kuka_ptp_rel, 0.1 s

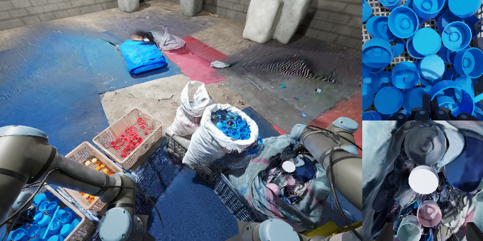R joints -114 -96 -116 -61 91 1, 378 -615 800, 0 0 -100, -43 -90 0, 87. L joints 11 -116 -119 -35 92 40, 30 832 641, 0 0 -100, 87 -49 0, 5. Camera -91 61 1606, 67 3 -74, 5 -100 1

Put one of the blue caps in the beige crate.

R: GRIP(87.6)
L: PTP_REL {A1 -0.04, A2 -1.74, A3 -0.09, A4 1.86, A5 0.00, A6 -0.04}
L: GRIP(0.0)
